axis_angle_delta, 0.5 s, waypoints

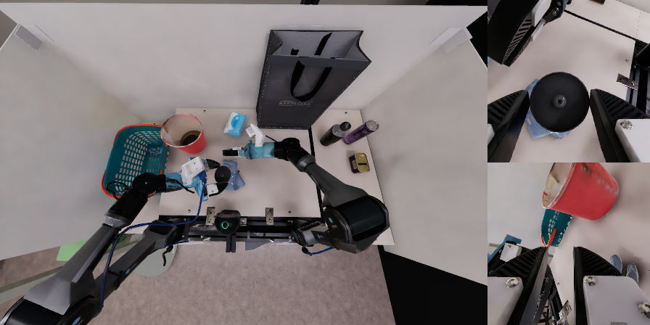R 308 43 166, 8 93 -35, 42 -35 -84, 29. L 214 66 164, 25 -74 -62, -90 -42 13, 71. Camera 110 -25 690, 28 0 -96, 1 -100 0

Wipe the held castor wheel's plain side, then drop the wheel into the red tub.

right position: -0.4 -1.7 -5.6; rotation: -0.49 -0.76 0.43 11.5; gripper: 2.8
left position: -1.6 0.5 -5.2; rotation: 0.72 -0.22 -0.65 14.7; gripper: 5.5
